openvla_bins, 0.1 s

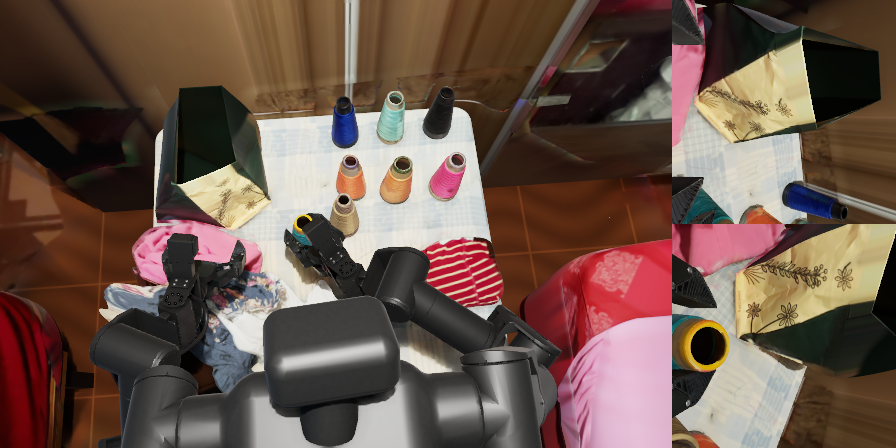R -75 2 1245, -48 -43 76, 79 -59 17, 55. L -250 27 1149, 8 -56 82, 100 8 -4, 108. Camera 1331, -1 -30 -95

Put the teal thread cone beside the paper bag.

128 127 127 128 128 127 66 128 128 128 128 128 128 255
